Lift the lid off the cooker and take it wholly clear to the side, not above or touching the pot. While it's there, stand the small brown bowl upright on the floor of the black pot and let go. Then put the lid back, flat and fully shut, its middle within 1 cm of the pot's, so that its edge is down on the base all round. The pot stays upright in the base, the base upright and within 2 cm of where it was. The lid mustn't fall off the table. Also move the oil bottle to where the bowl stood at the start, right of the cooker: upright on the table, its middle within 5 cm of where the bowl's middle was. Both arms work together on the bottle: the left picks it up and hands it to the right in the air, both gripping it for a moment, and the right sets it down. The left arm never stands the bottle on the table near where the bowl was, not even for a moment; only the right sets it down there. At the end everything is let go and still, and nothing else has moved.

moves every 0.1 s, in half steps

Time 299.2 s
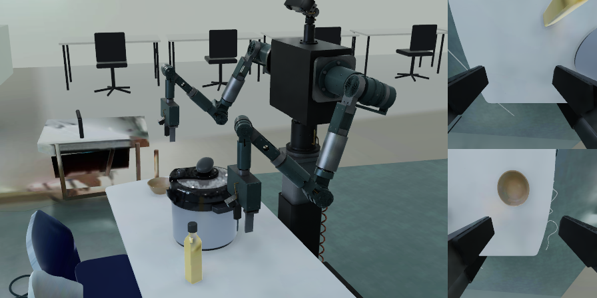C521 R441689783496600500465499594080e498674815 L517691587500600499464501593081e576675603

L488496508502506501500e494498500
R501502503 L463488531503524503500e477488498
L426474567505550508500e456476499
L401456600506572513500e435462497
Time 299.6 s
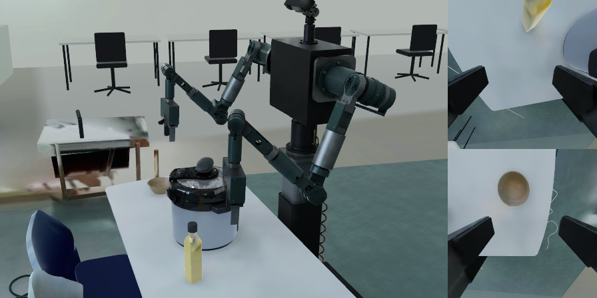C521 R441689783496600500465499594080e498674815 L506687598496600503492496600081e570671604

L392440631503590514500e420448498
L397432654501602513500e409434503
L413426668500608513500e406422506
L437428671496610511500e407412509
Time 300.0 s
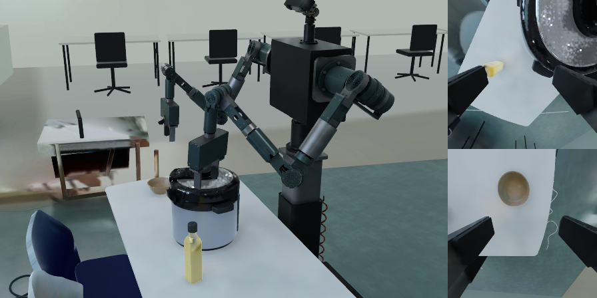C521 R441689783496600500465499594080e498674815 L486673632491599511565498576081e552657604

L461434663491608507500e412404512
L485448646486600503500e422400516
L502460622485590501500e434402518
L512474596484576496500e446410519
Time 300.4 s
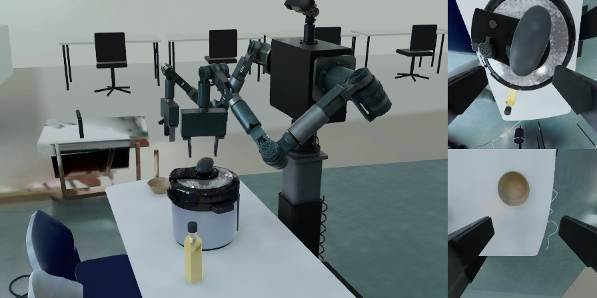C521 R441689783496600500465499594080e498674815 L484663662497600507599503512080e537638608

L516484568484560496500e460424517
L514490543488542498500e474442514
L507496522492522497500e485466507
L500500504496506499500e495486502
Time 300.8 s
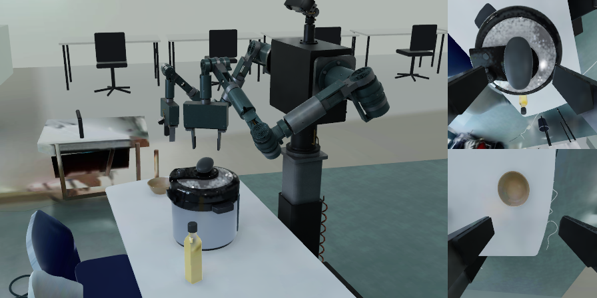C521 R441689783496600500465499594080e498674815 L486661671499600500599501484080e531627611

hold
L500502496
L500502496
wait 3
R496510500496500499500e503502499
R478534501488502493500e508506495
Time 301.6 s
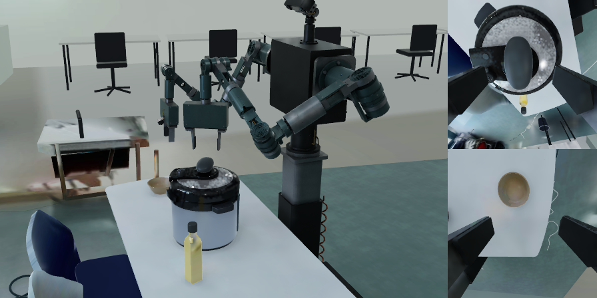C521 R440691783497600497465502594080e499674814 L486661671499600499599501484080e531627611

R463564503479506488500e515510488
R455592507469510484500e520514486
R458612510465514485500e524516486
R467622514464516487500e527516484
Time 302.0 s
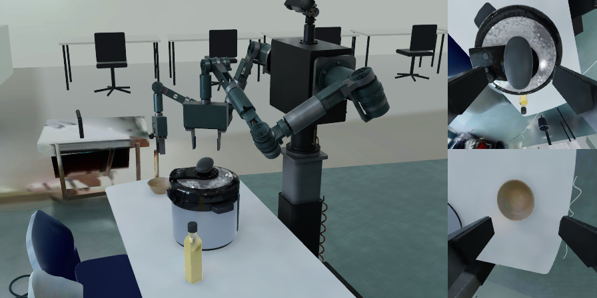C521 R430711785504597475473525593080e502677812 L486661671499600499599501484080e531627611

R480616514466518488500e524514486
R491596512472516490500e519510490
R497560508483510494500e513506494
R500524504494506498500e507504498
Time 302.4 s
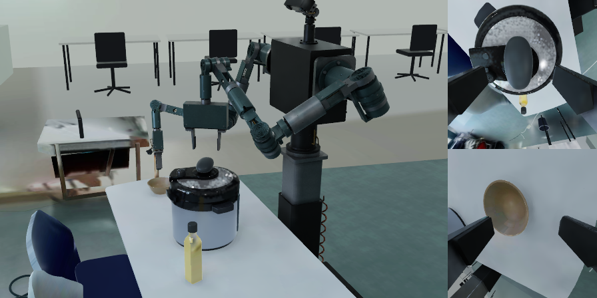C521 R428728787507591459484542589080e506679810 L486661671499600499599501484080e531627611

R502504501
hold
hold
hold
L498510499
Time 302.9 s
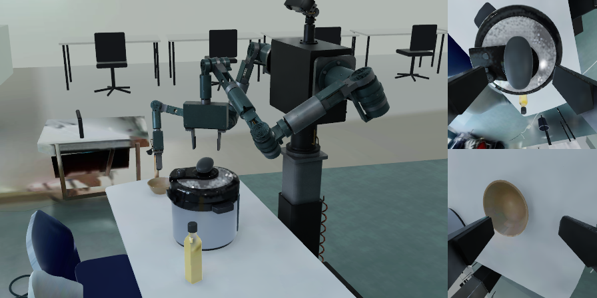C521 R428728787507591458484542589080e506679810 L486661671499600500599501484080e531628611

L497520497
L496526492e509534510
L496526492e512540513
R501510498500500500491 L498528499503498499500
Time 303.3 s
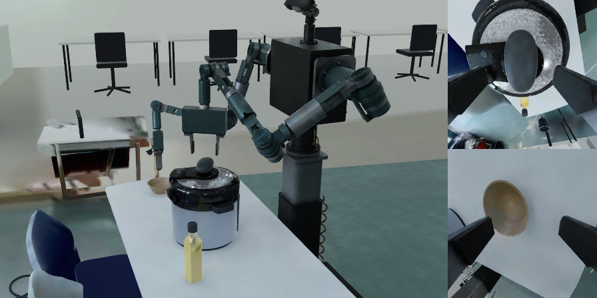C521 R428728787506591458484542589078e506679810 L485666670498600500599501485080e533632611

R501522496500500500491 L497526497
R502526494500498500487 L500526496
R505526493500498500490 L500526496
R505526491500500500487 L499526497e510528512
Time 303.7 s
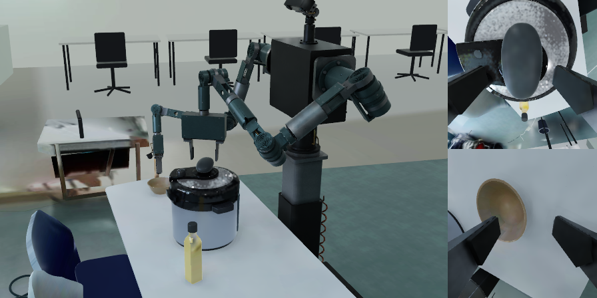C521 R428733786506591458484542589061e507680809 L484671669498600500599502486080e534636611

R503526491500500500489 L499526497e512532515
R502524488500500500487 L501528503
R502524488500500500490 L502528501
R504524489500500500487 L500526500
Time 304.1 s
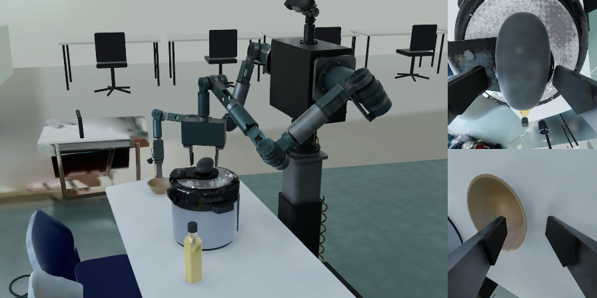C521 R428738783506591458484542589044e509680808 L484676669499600500599501486080e536640612

R504524489500500500489 L500526500
R503514492500498500495 L502516501e508522514
R501504496500498500462 L503504499498498499460e505516515
R500500500500500500463 L501500503500498500460
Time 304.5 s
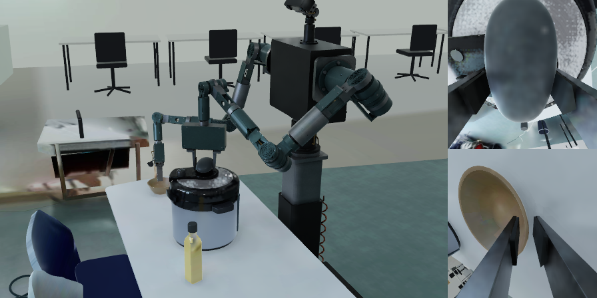C521 R429741782506591458484542589011e509680808 L485679669499600499599501486059e538643614

R500500500500500500484 L499500502500500500460
L500500500500500500460
L500500500500500500460
L500500500500500500460
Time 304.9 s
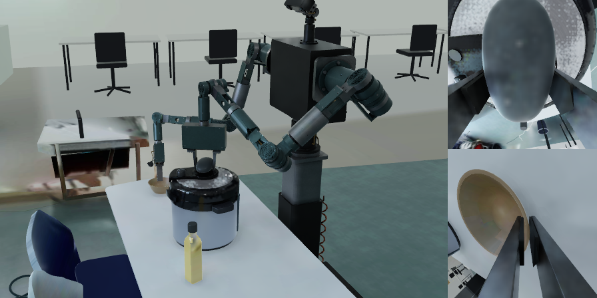C521 R429741782506591458484542589005e509680808 L485679669500600499599500486057e537643614

R500490500 L500490500
R500480500 L500482500
R498478499 L500478500
R498478499 L499476502
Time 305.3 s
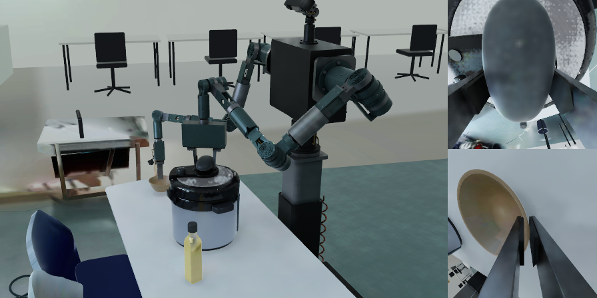C521 R430738782507591459483542589005e509680807 L485677669500600499599500486057e537642614

R500476500 L497476501
R500476500 L498476499
R500478500 L500474500
R498478499 L500476500
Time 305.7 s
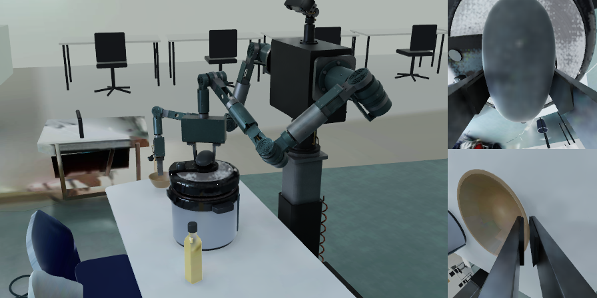C521 R430733782507591459483542589005e509680807 L485672669500600499599500486057e535640615

R498478499 L499476502
R497476501 L500476500
R499486502 L500484500
L500496500
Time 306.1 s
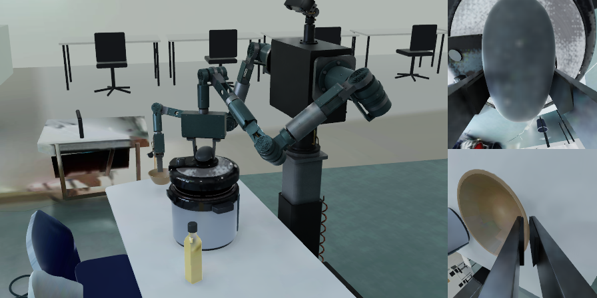C521 R430729782507591459483542589005e508680807 L485669669500600500599500486057e535639615

hold
hold
L502498484503500499490e505506491
L506500438505502498490e519522465
L516502376508502496490e541540434
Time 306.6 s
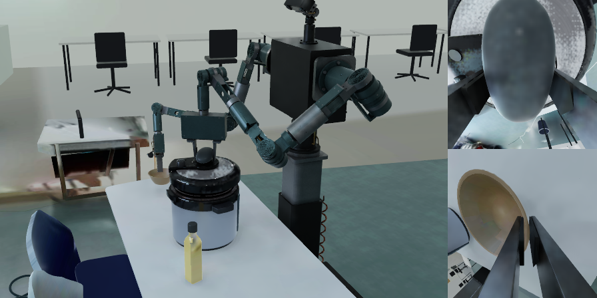C521 R430729782507591458483542589005e508680807 L486668660501600502599499485057e538642610

L533502323508500496490e565554411
L553502287507498498490e584556399
L576500270e598552395
L595494277497496503490e604542404
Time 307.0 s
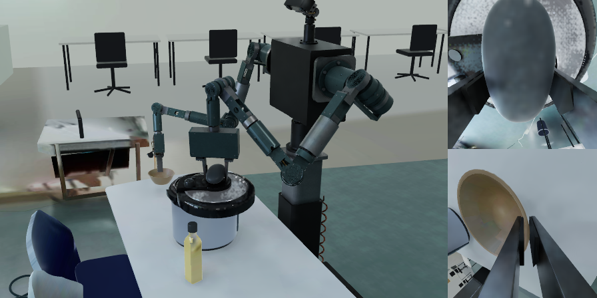C521 R430729782507591458483542589005e508680807 L498668616502600505599499484057e554652591

L601488307492496504490e598530419
L591486352490496503490e578518439
L558490411493496502490e549508465
L523496468e520502486
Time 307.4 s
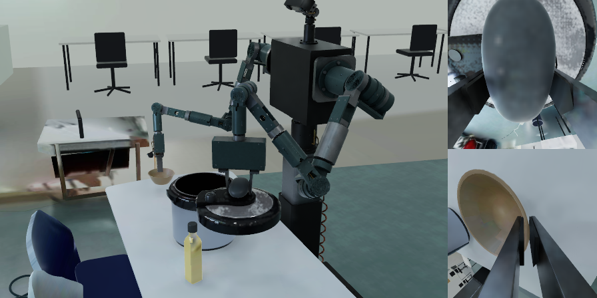C521 R430729782507591458483542589005e508680807 L514665589500600500599500487057e569656579

L504500495
hold
hold
hold
R500490483e496498494
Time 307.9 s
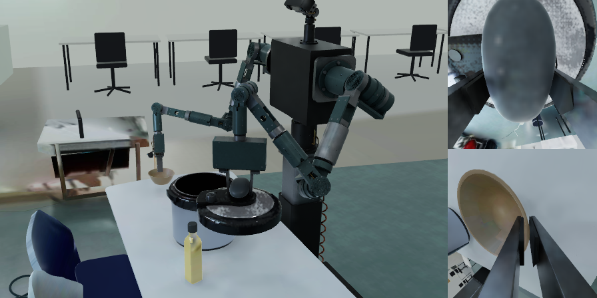C521 R430729782507591459484542589005e507679806 L514666589500600500599500486057e569656579

R503464439497498497496e489492479
R509428388496492494496e478482462
R521396346498488495496e471474445
R537368324501486498496e469468433
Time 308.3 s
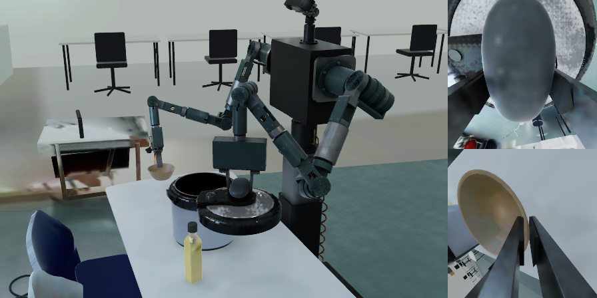C521 R433712757513590458481544588005e503675799 L514666589500600500599500486057e569656579

R557352323504486500496e467460428
R573346335508486503496e467454428
R585350356510486508496e470452431
R589366386511488510496e474452437
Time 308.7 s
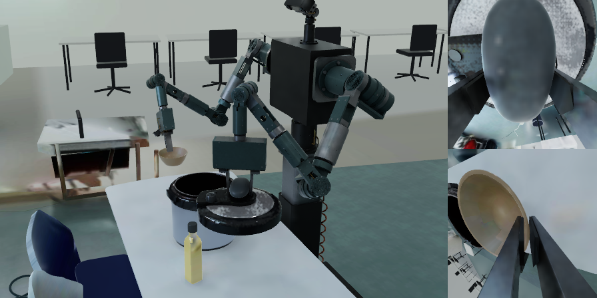C521 R450681725514593465473537589005e497666785 L514666589500600500599500486057e569656579

R582390415510490512496e481456448
R566420443508492512496e486466463
R539454470505496508496e491478478
R515482488e497492490
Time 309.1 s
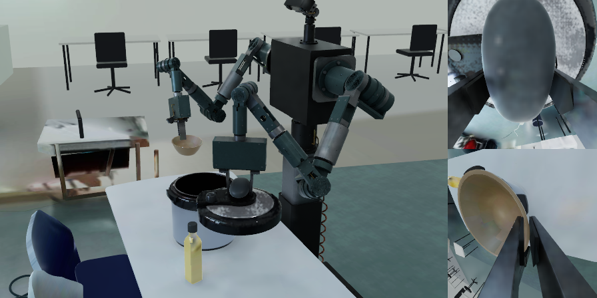C521 R462667715510595471467531589005e494660777 L514666589500600500599500486057e569656579

R503496499
hold
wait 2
R504502489e500496496
R515506461503494499496e499488487
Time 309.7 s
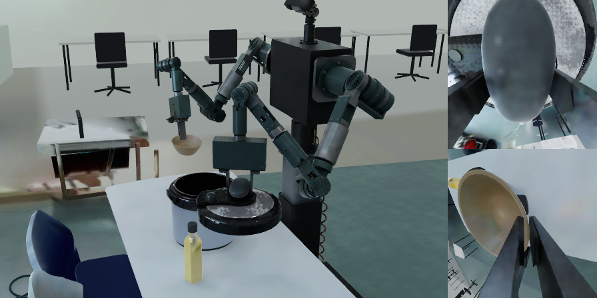C521 R462667713510595471466530589005e494659776 L514666589500600500599500486057e569656579

R529514427506488500496e495476473
R543524401509486503496e497468463
R555536390515486506496e498460454
R561546392519486511496e496452452
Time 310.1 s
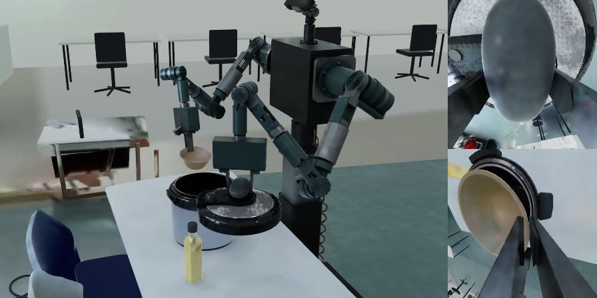C521 R472674692509598480458522588005e494653769 L514666589500600500599500486057e569656579

R557558404520486516496e498450452
R548564422521488518496e499450455
R531564443520494520496e502452460
R516558463518496521496e502460467
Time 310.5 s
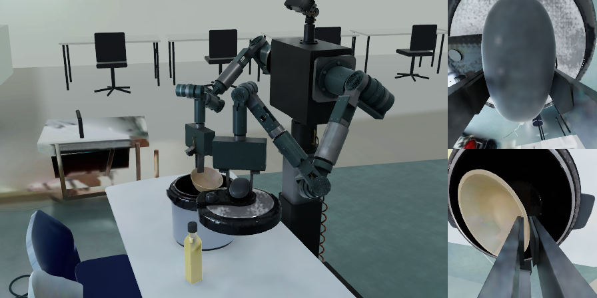C521 R480687677497600495451503587005e494643761 L514666589500600500599500486057e569656579

R504544478515498518496e503468475
R498524489508498512496e502480484
R500508496e500494496
hold
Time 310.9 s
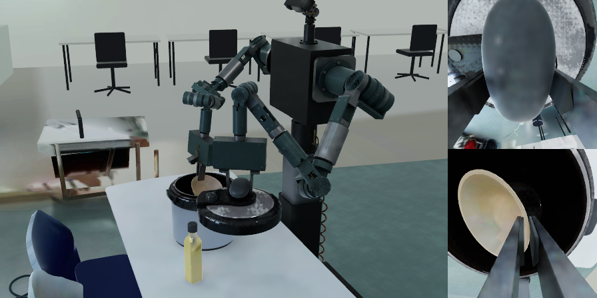C521 R480692675490599500450495586005e494640758 L514666589500600500599500486057e569656579

hold
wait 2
R500512500
R500522500
R502526501
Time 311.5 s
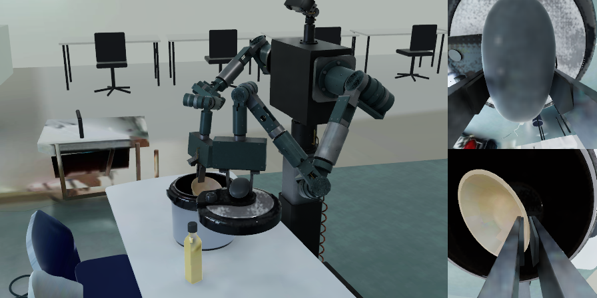C521 R480694674490599499450495586005e494640758 L514666589500600500599500486057e569656579

R502526501
R502526501e493500506
R502526501e491498507
R497526501
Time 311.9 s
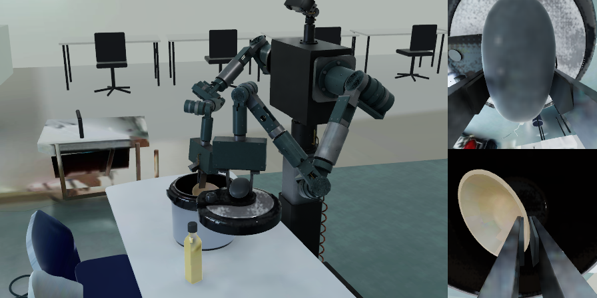C521 R481700674490599499450495586005e494641759 L514666589500600500599500486057e569656579

R499526502
R502526501
R502526501
R502526501
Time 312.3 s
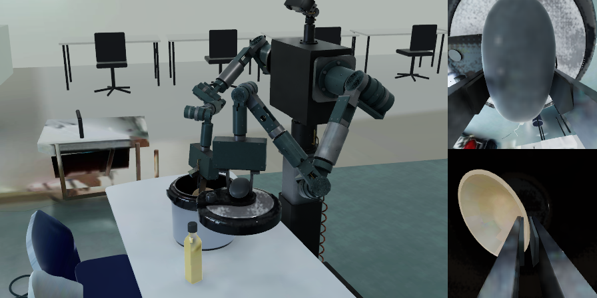C521 R481705674490599499450495587005e495642759 L514666589500600500599500486057e569656579

R502526501
R502524501e494496504
R502520501e492494504
R497516501
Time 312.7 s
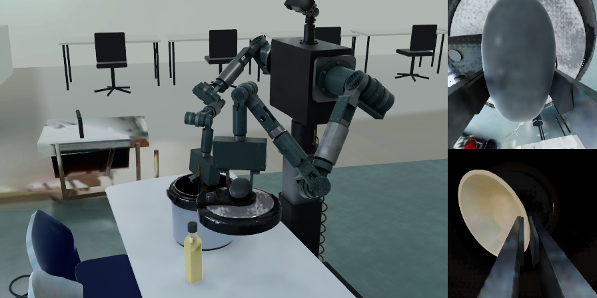C521 R481710675490599500450495586005e494643760 L514666589500600500599500486057e569656579

R500514500
R500514500
R500514500
R502514501500500500514
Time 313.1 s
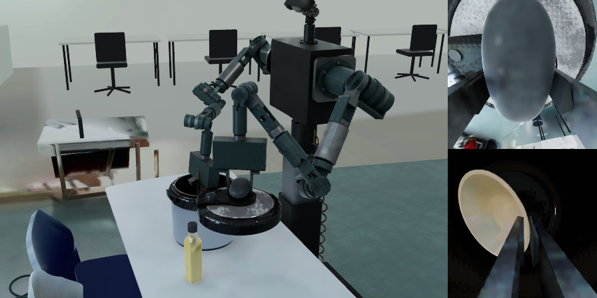C521 R480713674490599500450495587009e495643760 L514666589500600500599500486057e569656579

R502514501500500500512
R499514502500500500523
R500514500500500500518
R500514500500500500530
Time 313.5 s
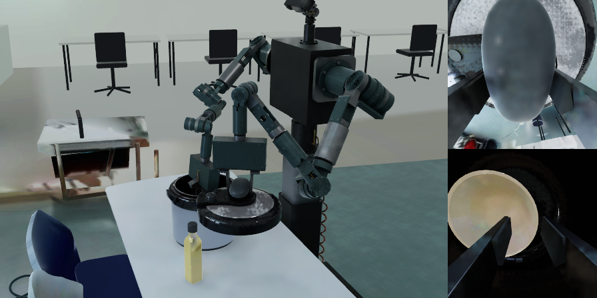C521 R480716674489599499451495587044e495644760 L514666589500600500599500486057e569656579

R500512500500500500524
R500496500500500500509e491490501
R502480501e487486501
R497474501
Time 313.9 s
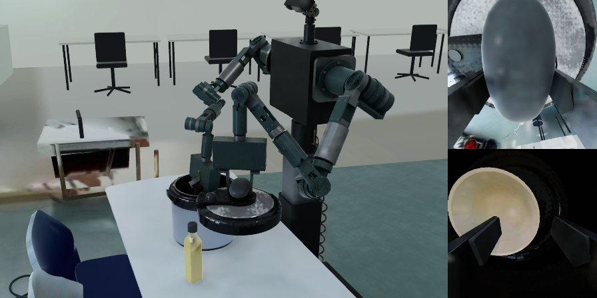C521 R481714674490599500450495587061e494643760 L514666589500600500599500486057e569656579

R498474499
R498474499
R498474499
R500474500500500500506
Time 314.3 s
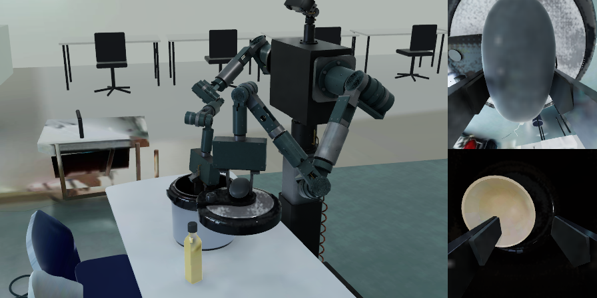C521 R481709675489599500450495586064e493641760 L514666589500600500599500486057e569656579

R500474500500500500506
R498474499
R498474499
R498474499500500500505
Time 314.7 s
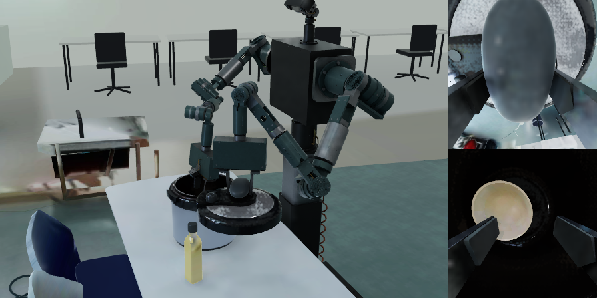C521 R481704675489599500450495586069e492639759 L514666589500600500599500486057e569656579

R500474500500500500505e487482500
R500474500e485480501
R497474501
R497474501
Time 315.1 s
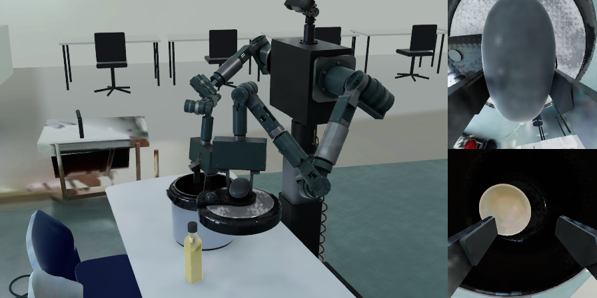C521 R481698675490599500450495586072e490636759 L514666589500600500599500486057e569656579

R498474499
R498474499500500500506
R500474500500500500506
R500474500
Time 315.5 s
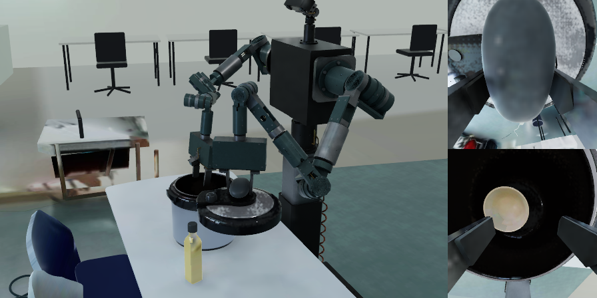C521 R481693675490599500450495586077e489634759 L514666589500600500599500486057e569656579

R501474498
R498484499
R498494499e493490502
Re493492502
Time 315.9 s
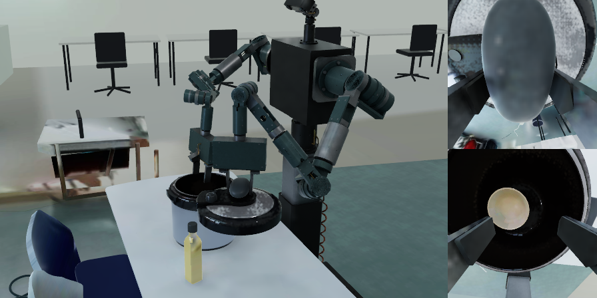C521 R481690674490599500450495586077e488632759 L514666589500600500599500486057e569656579

hold
hold
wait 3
R503502497498498499500e499504502
R508506490493494495500e499512508
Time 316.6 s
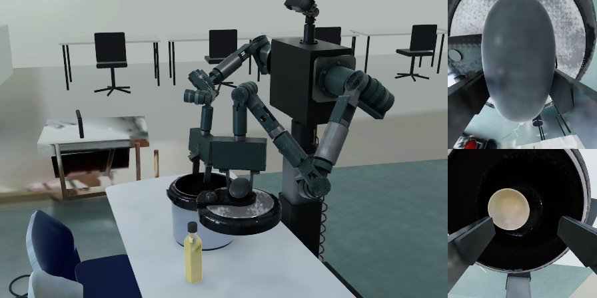C521 R481690674490599498449496586077e488632759 L514666589500600500599500486057e569656579

R511510481486488491500e498524516
R517512472480482486500e500536523
R519510466472478483500e501548532
R516506463465478485500e504556540
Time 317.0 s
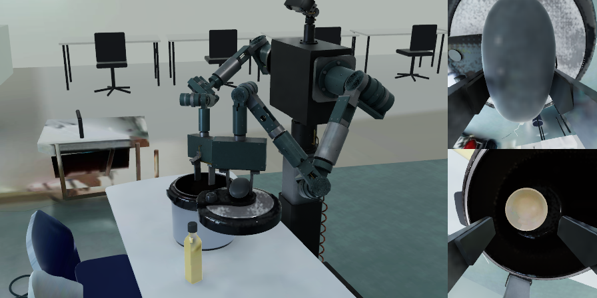C521 R485692667501598480438517577077e488640764 L514666589500600500599500486057e569656579

R507502462460478487500e506564547
R498496465455478490500e512568554
R483488470451480495500e517572559
R466480481448484502500e523572566
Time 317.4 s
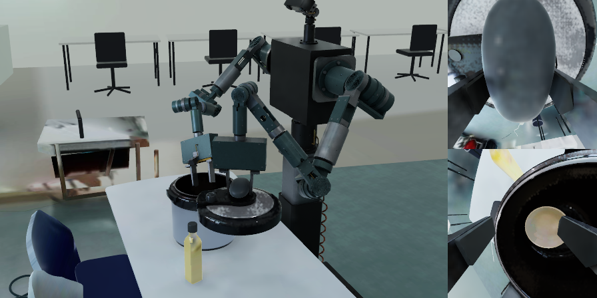C521 R483689659512585448428543554077e491654776 L514666589500600500599500486057e569656579

R449474494448490509500e528572570
R435470510450494516500e534570574
R422468527453500523500e538566576
R411468546457506531500e543560580
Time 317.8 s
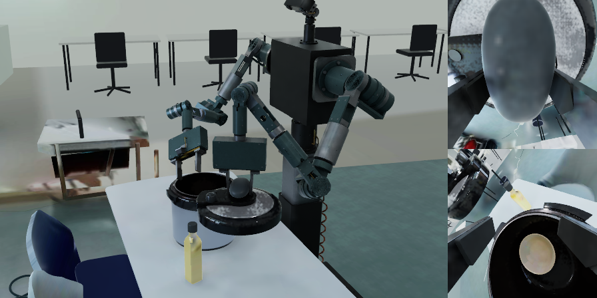C521 R468680661503560420419548533077e498668791 L514666589500600500599500486057e569656579

R407468562462508535500e545554580
R408470577468512540500e548546579
R413470585476514542500e546540577
R424472591483514541500e546532572
